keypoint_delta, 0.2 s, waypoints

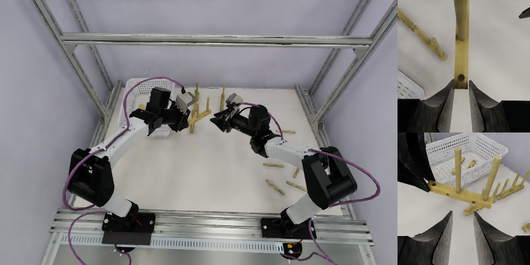R 54 702 550, -83 6 56, 56 -1 83, 26. L -64 734 547, 63 61 48, 61 -1 -79, 18. Camera 928, -1 83 56, 100 1 0

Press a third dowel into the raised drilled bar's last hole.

R537502498505559482507559492 L500500500489500514511500486
